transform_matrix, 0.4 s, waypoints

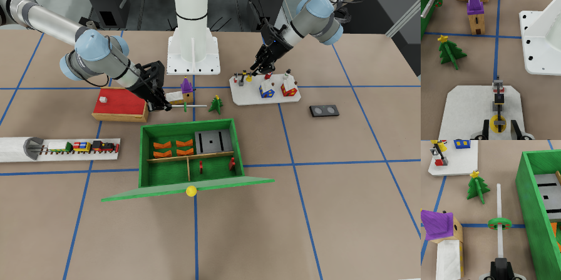R 379 -108 101, 0 47 -88, 100 -1 0, 17. L 195 266 99, 2 -50 -87, -100 -5 0, 32. Camera 804 7 707, -41 7 -91, 6 100 5
right matrix: 0.009 1.000 0.002 0.379 0.882 -0.009 0.472 -0.108 0.472 -0.003 -0.882 0.101; gripper: 0.017
left matrix: 0.044 -0.999 0.024 0.195 -0.865 -0.050 -0.499 0.266 0.499 0.001 -0.867 0.099; gripper: 0.032

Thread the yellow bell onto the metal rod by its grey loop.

right matrix: 0.007 1.000 0.000 0.379 0.881 -0.006 0.472 -0.107 0.472 -0.003 -0.882 0.101; gripper: 0.000
left matrix: 0.042 -0.999 0.022 0.196 -0.865 -0.048 -0.499 0.262 0.499 0.002 -0.867 0.091
